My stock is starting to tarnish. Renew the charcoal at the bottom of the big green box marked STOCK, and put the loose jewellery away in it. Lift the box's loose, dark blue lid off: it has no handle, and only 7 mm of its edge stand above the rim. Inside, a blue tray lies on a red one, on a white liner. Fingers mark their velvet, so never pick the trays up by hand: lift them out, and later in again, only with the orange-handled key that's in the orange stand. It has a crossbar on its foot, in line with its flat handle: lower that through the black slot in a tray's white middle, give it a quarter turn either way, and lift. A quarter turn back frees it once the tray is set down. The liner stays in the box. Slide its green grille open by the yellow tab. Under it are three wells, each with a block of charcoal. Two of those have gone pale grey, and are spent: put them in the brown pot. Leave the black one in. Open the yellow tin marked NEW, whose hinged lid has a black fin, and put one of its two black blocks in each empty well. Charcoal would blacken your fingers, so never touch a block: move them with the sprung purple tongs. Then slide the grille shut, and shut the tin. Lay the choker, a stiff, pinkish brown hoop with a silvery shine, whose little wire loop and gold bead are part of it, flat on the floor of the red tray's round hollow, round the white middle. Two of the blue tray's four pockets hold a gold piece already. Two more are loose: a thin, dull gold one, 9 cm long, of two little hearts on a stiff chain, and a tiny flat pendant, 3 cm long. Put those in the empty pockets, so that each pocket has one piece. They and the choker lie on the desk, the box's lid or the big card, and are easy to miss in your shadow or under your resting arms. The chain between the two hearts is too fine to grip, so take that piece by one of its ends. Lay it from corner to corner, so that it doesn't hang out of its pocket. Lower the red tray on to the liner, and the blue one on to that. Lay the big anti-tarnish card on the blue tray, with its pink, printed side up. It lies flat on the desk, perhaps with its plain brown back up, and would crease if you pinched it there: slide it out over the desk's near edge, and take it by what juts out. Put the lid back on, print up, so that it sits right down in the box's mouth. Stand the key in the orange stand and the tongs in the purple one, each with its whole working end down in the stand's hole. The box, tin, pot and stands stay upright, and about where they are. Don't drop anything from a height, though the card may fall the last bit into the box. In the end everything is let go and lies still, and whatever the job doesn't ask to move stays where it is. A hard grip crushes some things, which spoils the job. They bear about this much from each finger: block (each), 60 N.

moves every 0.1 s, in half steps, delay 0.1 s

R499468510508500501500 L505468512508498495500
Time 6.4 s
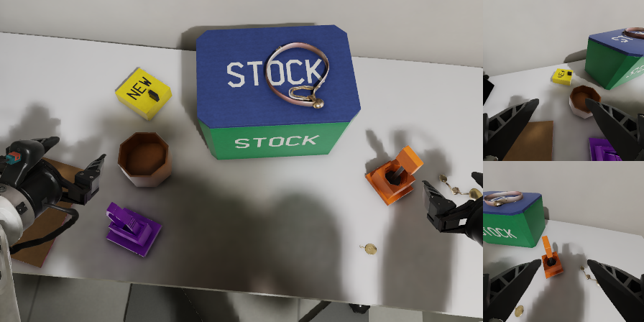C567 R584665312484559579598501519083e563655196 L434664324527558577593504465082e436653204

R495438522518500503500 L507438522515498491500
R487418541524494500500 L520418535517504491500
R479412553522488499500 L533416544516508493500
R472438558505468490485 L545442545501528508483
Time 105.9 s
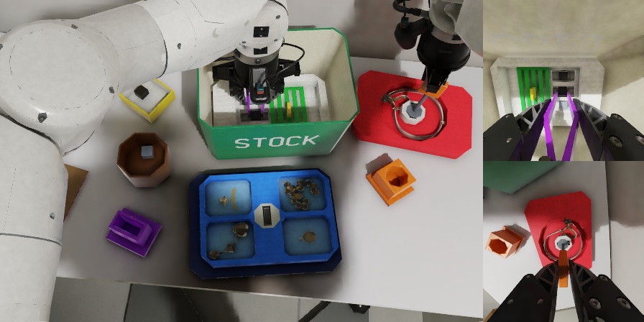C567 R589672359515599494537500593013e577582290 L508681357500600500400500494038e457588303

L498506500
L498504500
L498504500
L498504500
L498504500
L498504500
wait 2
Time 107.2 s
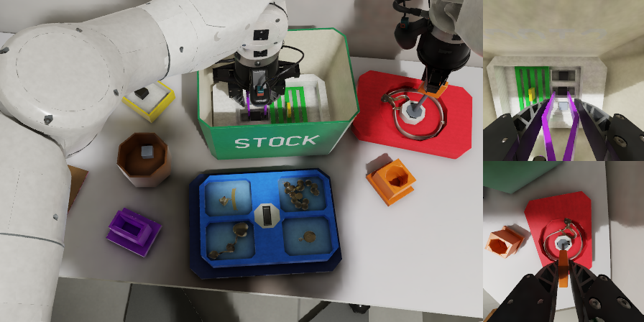C567 R589672359515599494537500593013e577582290 L508682358500600500400500494047e457589303

L500500498500500500489
L500500500500500500493
hold
hold
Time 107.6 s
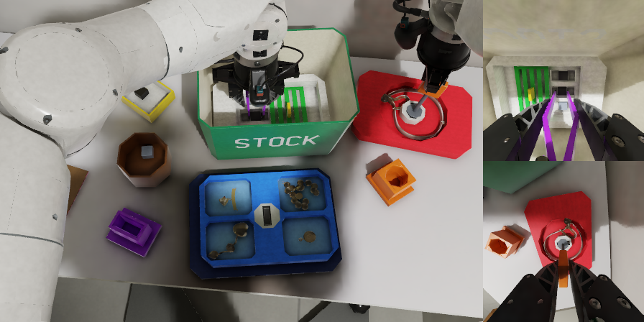C567 R589672359515599494537500593013e577582290 L508682358500600500400500493041e457589303

hold
L500482498
L500464500
L501458520502500500500
L504460536506500498500
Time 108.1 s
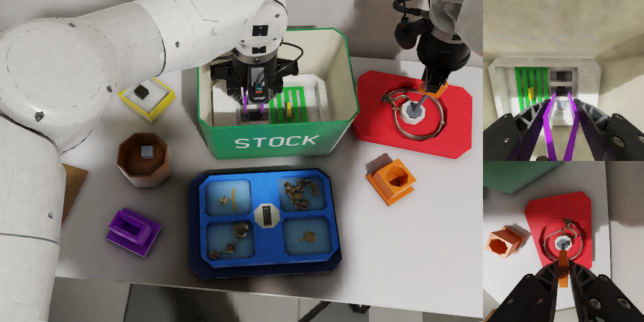C567 R589672359515599494537500593013e577582290 L507679358499600500400499494041e457588303

L503478546508500497500
L501490552506500498500
L502498532
L499496514
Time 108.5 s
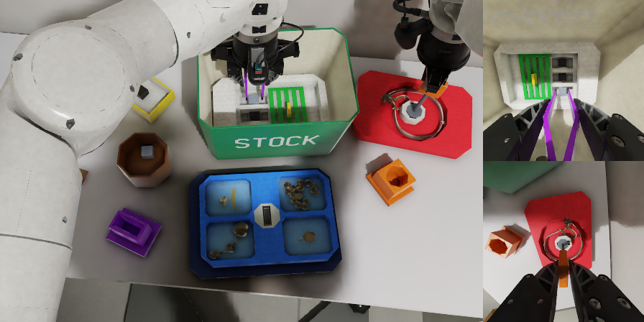C567 R589672359515599494537500593013e577582290 L507676365499600503400499495041e461589302

L502494506
L504496504
L504496502
L504496502
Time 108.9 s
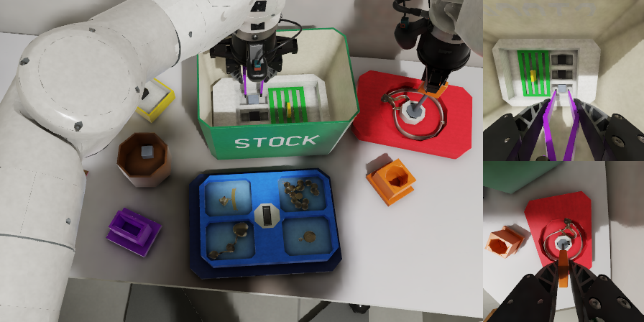C567 R589672359515599494537500593013e577582290 L507676366499600503400500494041e462589302

L504496502
L502496502
L502496502
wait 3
L500512498
L500524498
L498532496
L496534496
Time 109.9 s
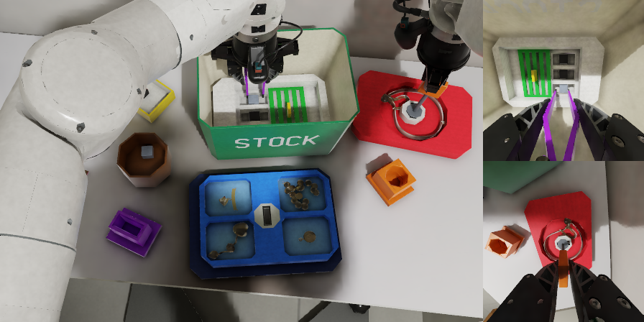C567 R589672359515599494537500593013e577582290 L508678367501600503400501494041e462590302

L496520498500500502493
L496510498500500502493
L498502500500500502495
L496502500500500502495
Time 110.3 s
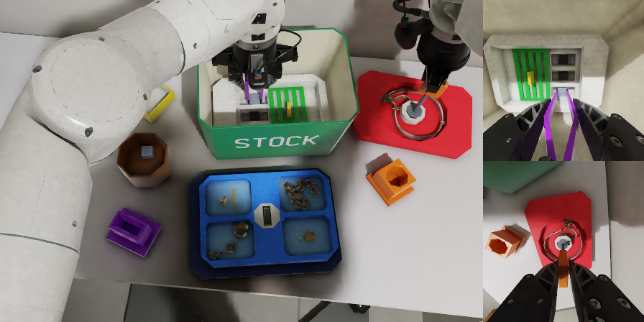C567 R589672359515599494537500593013e577582290 L508681366500600503400500494038e463592302

L496504500500500502495
L496504498500500500506
hold
hold
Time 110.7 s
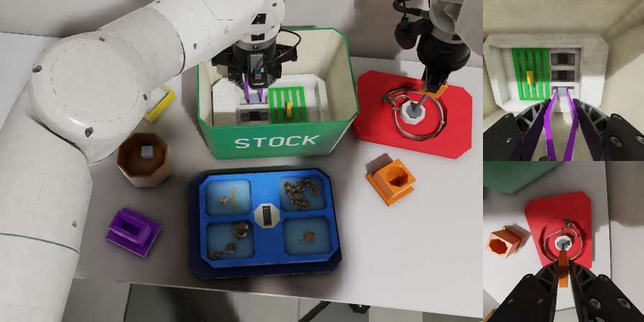C567 R589672359515599494537500593013e577582290 L507681366500600504400500494038e463592302

hold
hold
L500480500
L500458500
L492436497
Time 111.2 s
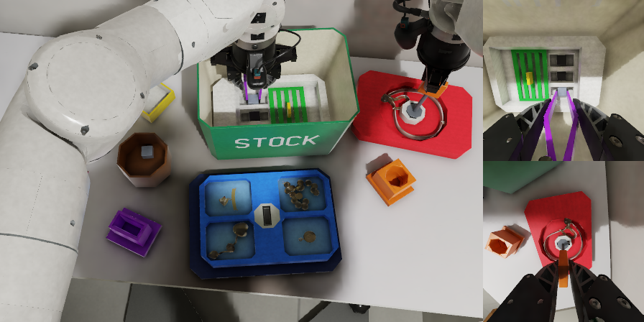C567 R589672359515599494537500593013e577582290 L507677366499600503400499494038e460589302

L483428487
L468410472
L459398461
L453392459e412434480
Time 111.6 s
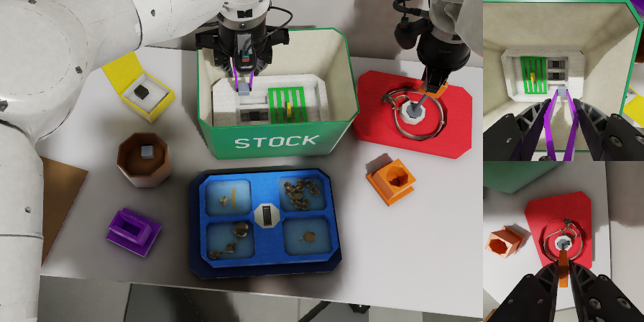C567 R589672359515599494537500593013e577582290 L500663362499600504400499493038e450579301

L455394455e420440473
L455394455
L453392459
L441418450
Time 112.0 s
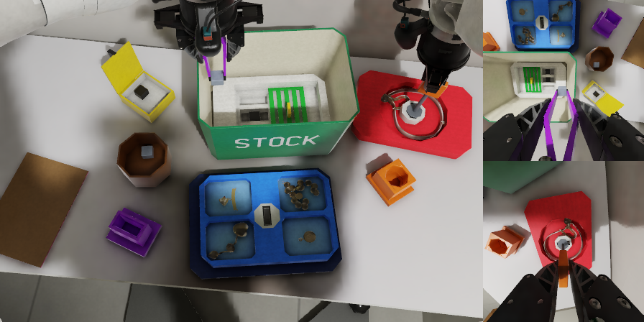C567 R589672359515599494537500593013e577582290 L489641354499600503400499494038e433566295

L428444441
L428508441e424478449
L436558446e435498458
L438586446
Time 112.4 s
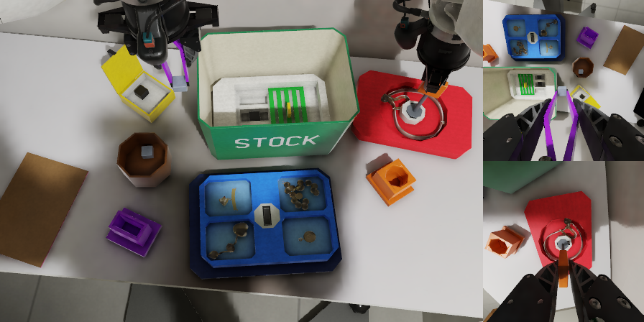C567 R589672359515599494537500593013e577582290 L475635343500600504400500494038e417560286

L447588451
L449594451
L449594451
L455582455
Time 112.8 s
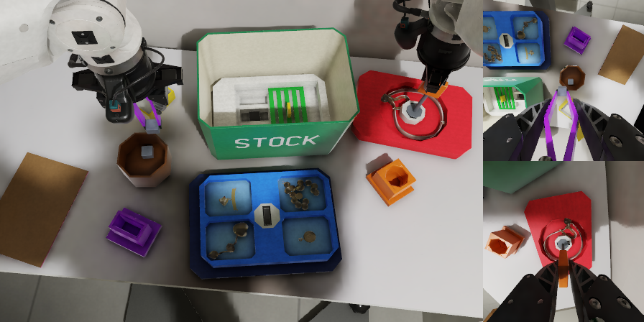C567 R589672359515599494537500593013e577582290 L460656333499600505400500494038e405568279

L461572460
L481540479
L497512490e492516497
L504498502e496510500
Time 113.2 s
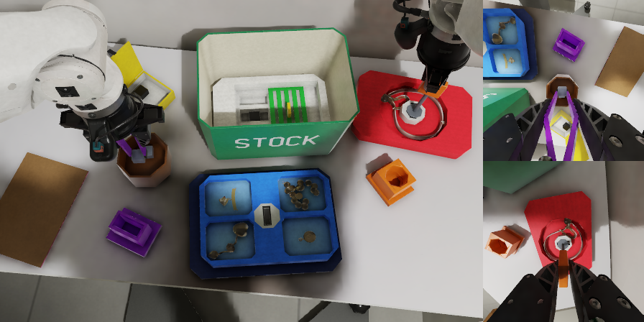C567 R588672359515599494537500593013e577582290 L455666328499600503400500494038e399573276

hold
hold
hold
L500518502
L500538502
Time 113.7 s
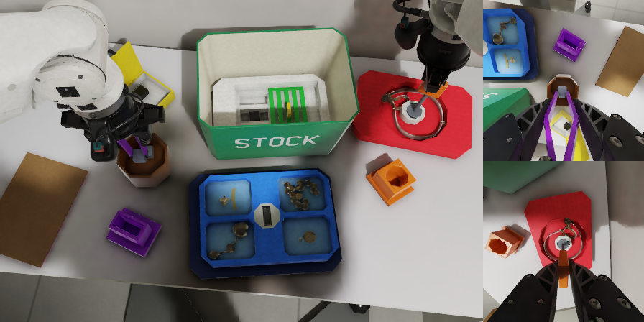C567 R588672359515599494537500593013e577582290 L455666328500600504400500494038e399575276

L498550498
L496552498
L496542500
L498532500
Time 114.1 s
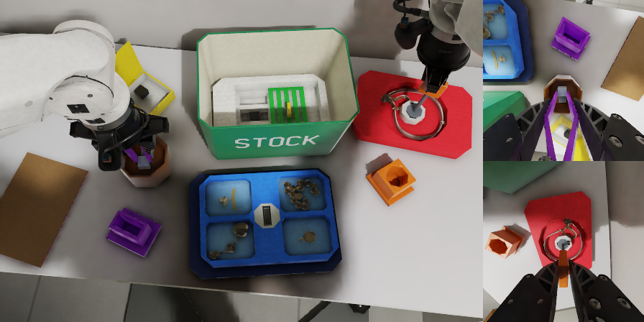C567 R588672359515599494537500593013e577582290 L455675328500600504400500495038e400578278

L498526500
L498528498
L498518500
L498506500e498512500
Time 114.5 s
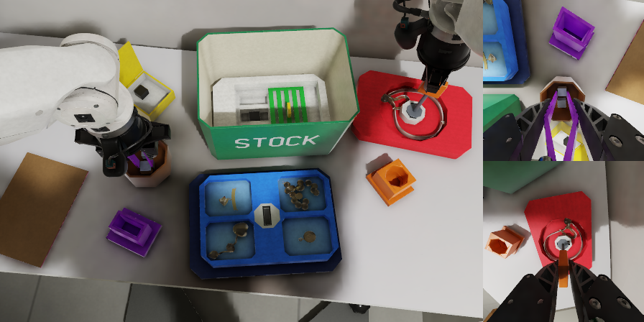C567 R588672359515599494537500593013e577582290 L455681328500600504400500495038e401580279

Le498510498
hold
hold
hold
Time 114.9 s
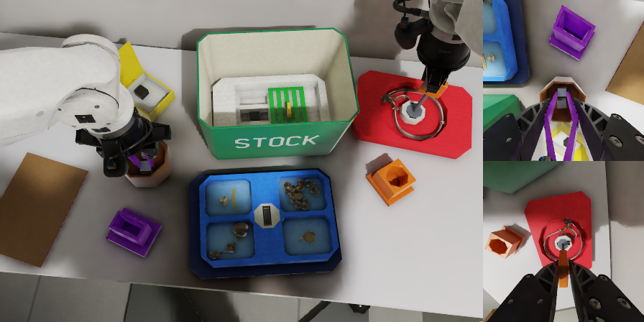C567 R588672359515599494537500593013e577582290 L455681328500600504400500494038e400581279

L498502500500500502514
hold
L500500500500500500495
L500500500500500500489
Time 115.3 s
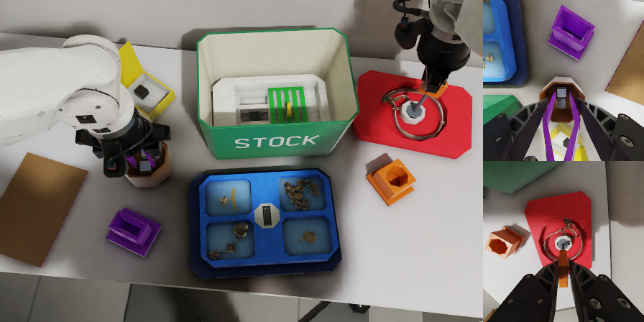C567 R588672359515599494537500593013e577582290 L455681328499600504400500494048e401581279

L500500500500500500493
hold
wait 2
L502476500
L502454500
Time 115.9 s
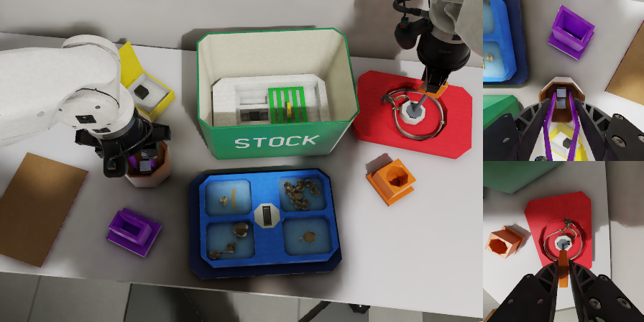C567 R588672359515599494537500593013e577582290 L455681328499600503400499494042e400581279

L504436504
L502434502
L500452528502486500500
L496470554502470500500
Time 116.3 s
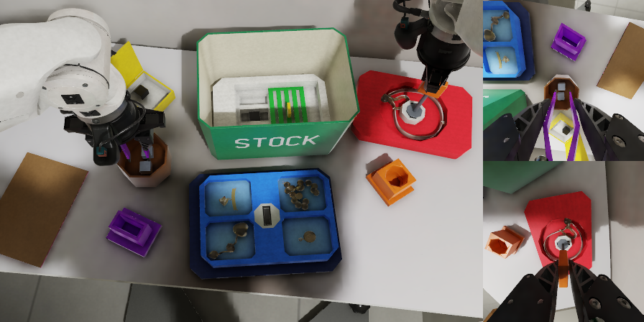C567 R588672359515599494537500593013e577582290 L455669329499600503400499492042e400577277

L487486581502456500500e526508532
L484496597502448500500e537516540
L482508597500444500500
L481508600500444500500
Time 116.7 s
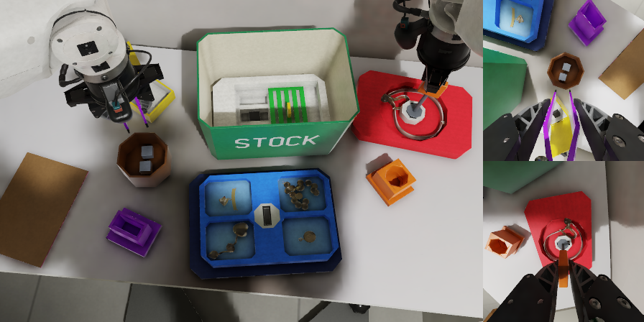C567 R588672359515599494537500593013e577582290 L453667345498600503408500460042e406578284

L481514600500444500500
L481518600502444500500
L483518583502454500500
L483514569500462500500
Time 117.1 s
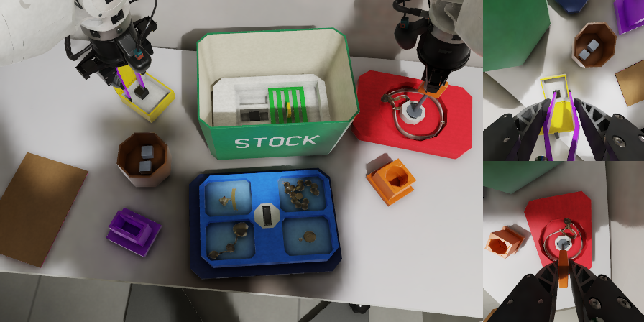C567 R588672359515599494537500593013e577582290 L450671365497600502430500428042e419582293

L491506539500478500500
L495500512502492500500
hold
hold
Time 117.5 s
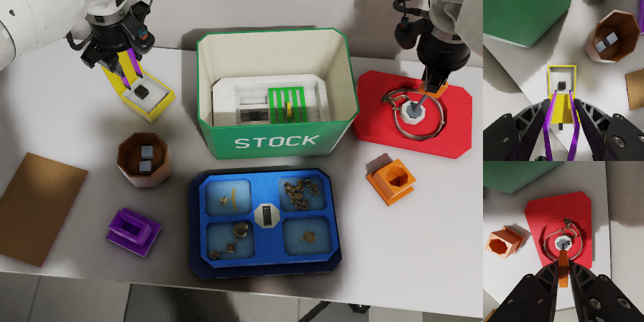C567 R588672359515599494537500593013e577582290 L448672371497600502441500419042e425586297

L502498502
L502498502
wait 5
L496512504
L493526511498498500500
L491536509
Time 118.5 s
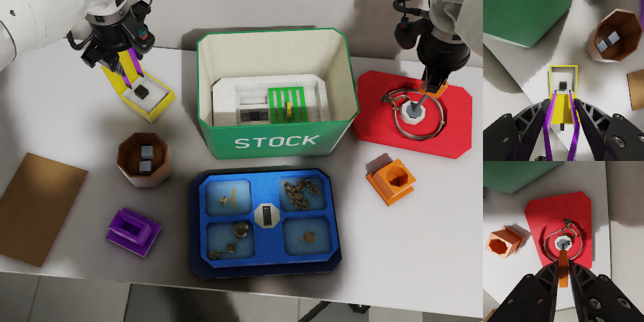C567 R588672359515599494537500593013e577582290 L448673372497600503440500420042e426587297

L490534505
L492532503
L494532500
L496520498500498502492
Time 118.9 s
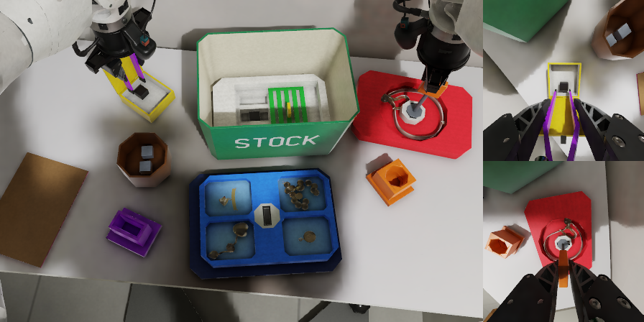C567 R588672359515599494537500593013e577582290 L447680374498600502441500419041e429591299

L496508498500498502492
L496502498500500502495
L496502498
L496502498
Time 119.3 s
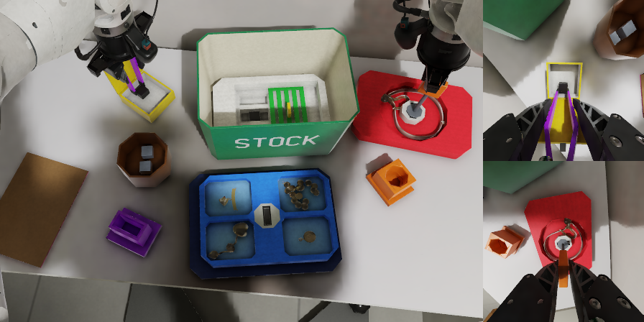C567 R588672359515599494537500593013e577582290 L447681374497600502441500419038e429591299

L496502498
L496502498500500500506
hold
hold
hold
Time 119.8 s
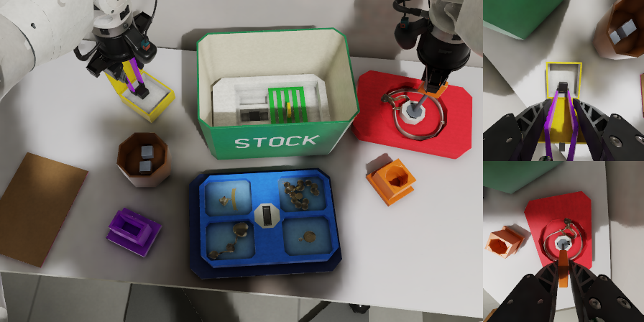C567 R588672359515599494537500593013e577582290 L447681373497600502442500419038e429591299

hold
L500500500500500500514
L500500500500500500510
hold
hold
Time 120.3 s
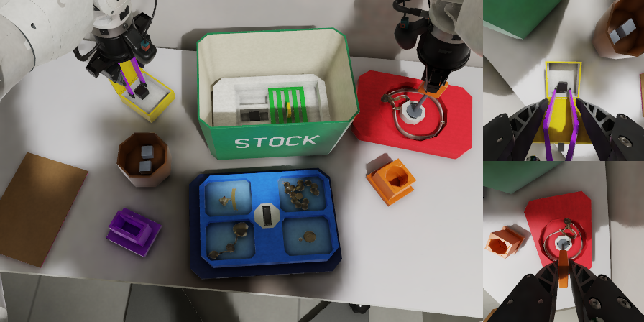C567 R588672359515599494537500593013e577582290 L447681373497600502442500419048e429591299

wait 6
L500498502
L500494502498500498500
L498494502496500494500
L498498504493500490500
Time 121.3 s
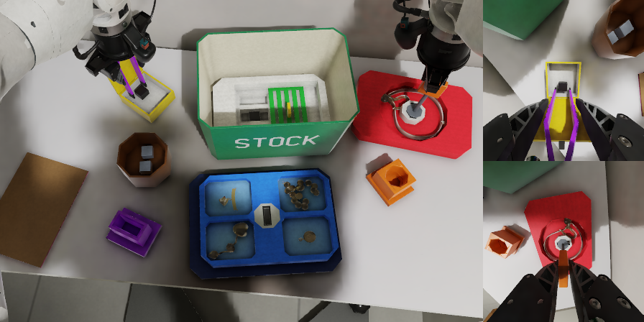C567 R588672359515599494537500593013e577582290 L447681373498600501441500419048e429592299

L496502502496498494500
L496502504
hold
hold
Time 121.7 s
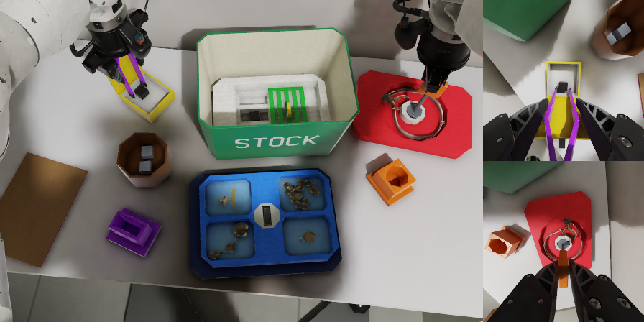C567 R588672359515599494537500593013e577582290 L446681374501600499442500419048e431593299

hold
hold
L498500502498500498500
L494502502496500496500
L492504505
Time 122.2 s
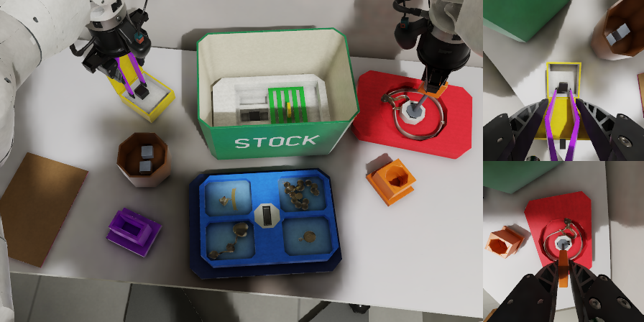C567 R588672359515599494537500593013e577582290 L446681374502600498441499419048e432594300

L494508502
L498504500500500500491
L500502502502500500491
L500500502502500500495
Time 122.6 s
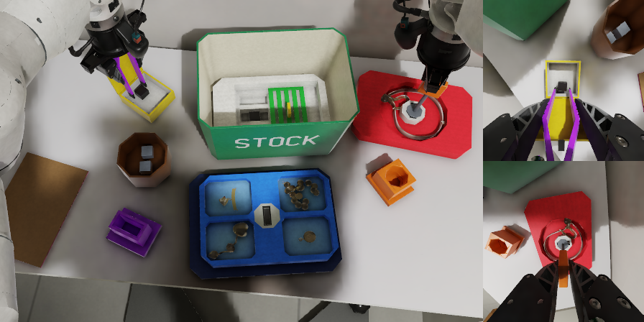C567 R588672359515599494537500593013e577582290 L445682374503600497442499419043e434595300

hold
hold
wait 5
L502494498
L506490496502500504500
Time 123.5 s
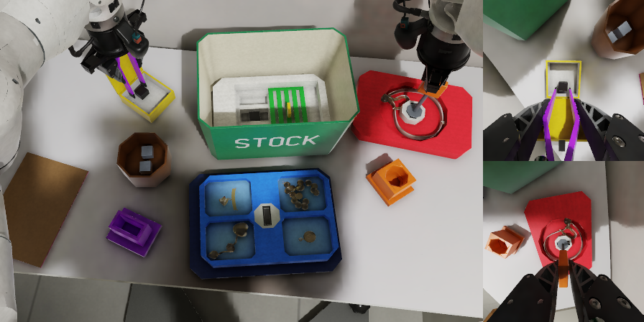C567 R588672359515599494537500593013e577582290 L446682374503600497442500419042e432595300

L513492491507502510500
L523498484509504511500
L525504482507504510500
L519506485505504508500
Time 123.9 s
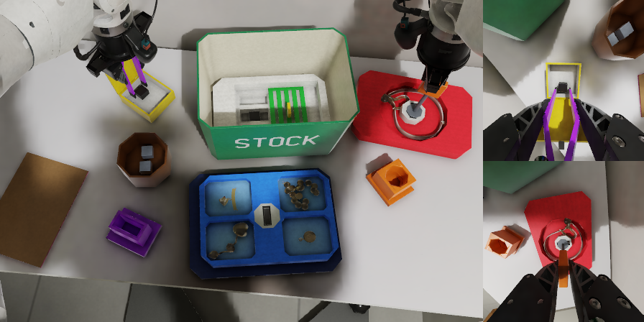C567 R588672359515599494537500593013e577582290 L448681373496600503441500419042e428591298

L509502491502502504492
L504500498500502500492
L500500500500500500494
L500500500500500500495
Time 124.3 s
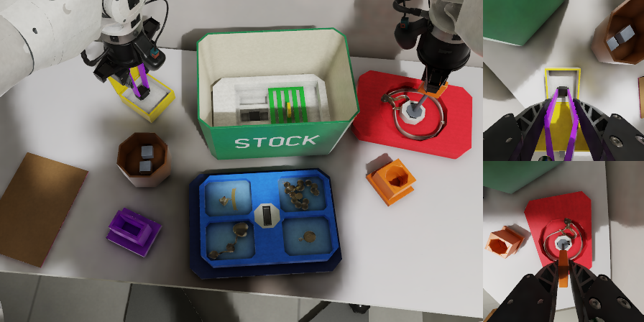C567 R588672359515599494537500593013e577582290 L450681371494600504440500420039e427589298

L500500500500500500495
hold
L500500500500500500506
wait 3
L500478500
L500458500
L508438501502504500500
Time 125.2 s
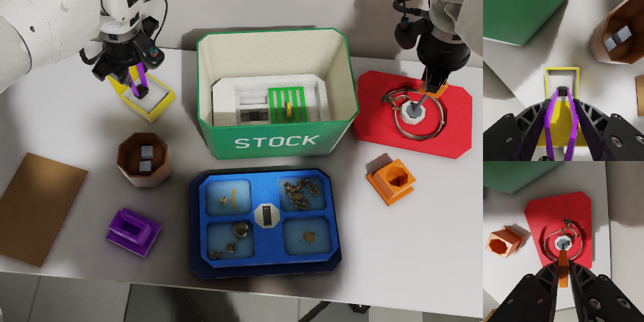C567 R588672359515599494537500593013e577582290 L449677371493600504440499420038e426587298

L518430499500508500500
L530408500500516498500
L540390499500524498500
L544380499500526498500
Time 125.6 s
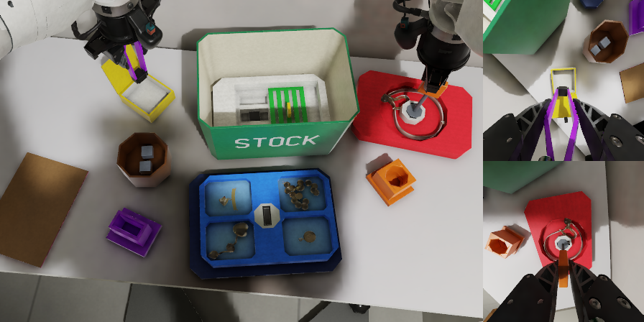C567 R588672359515599494537500593013e577582290 L453662371494600504434499425038e426580297

L546382499500524500500
L556390498502526500500
L568398498502528498500
L590428496500528498500
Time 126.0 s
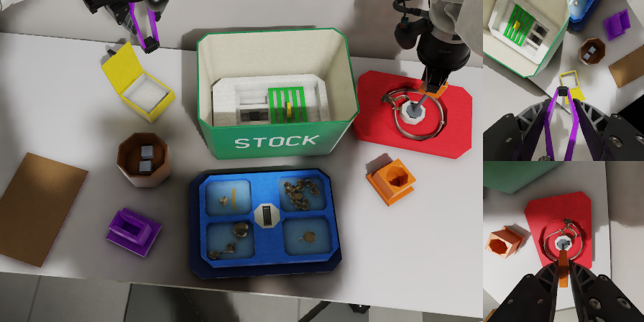C567 R588672359515599494537500593013e577582290 L463639370495600505420499440038e430571296

L608456495500526500500e573472511
L616496492500528500500e577484511
L610520495502528500500
L586562492498526500500
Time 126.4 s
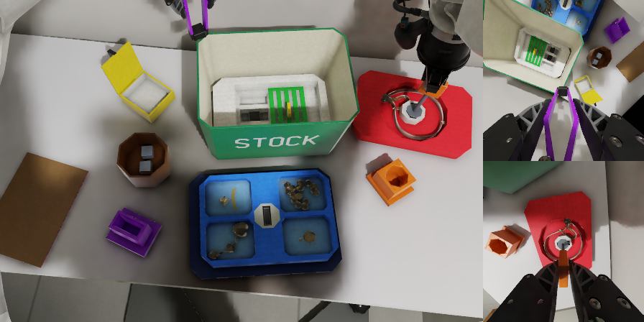C567 R588672359515599494537500593013e577582290 L486632369497600507409500458038e443567298

L568586496498526500500
L546602497498524500500
L538606495498522500500
L532610494498520500500
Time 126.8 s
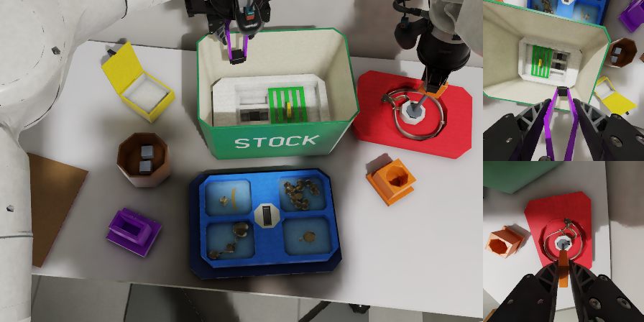C567 R588672359515599494537500593013e577582290 L500650368498600507403500476038e452575301

L534610494498522500500
L528598496498520500500
L524584496498516500500
L512544501500508500500
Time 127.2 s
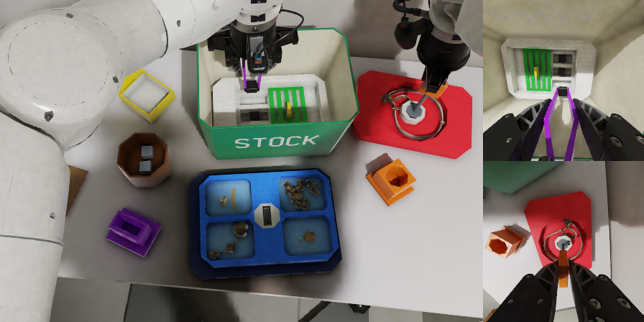C567 R588672359515599494537500593013e577582290 L507672367499600506400500492038e459585302

L502512500
L498498504
hold
hold
